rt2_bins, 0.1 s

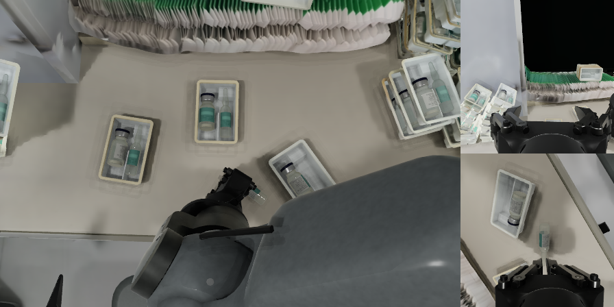R 424 8 20, 50 -5 -86, -72 52 -45, 9. L 289 208 222, 94 -16 -30, -16 -99 0, 89. Camera 288 -3 714, 23 1 -97, 1 -100 -1

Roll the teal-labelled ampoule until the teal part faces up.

0 128 128 127 128 127 129 255 128 128 128 128 128 128 0
